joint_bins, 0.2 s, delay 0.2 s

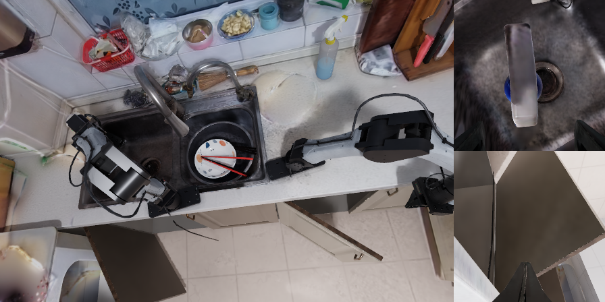R joints -125 130 102 -81 16 -18, -240 -499 36, -4 41 -91, -97 22 14, 0. L joints 34 75 50 -43 -6 -14, 228 404 102, 24 29 -93, 75 -66 -1, 65. Camera -302 -101 928, 42 9 -90, -24 -95 -21

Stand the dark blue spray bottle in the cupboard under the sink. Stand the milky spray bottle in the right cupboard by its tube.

137 121 125 126 124 129 0 128 128 128 128 128 128 171
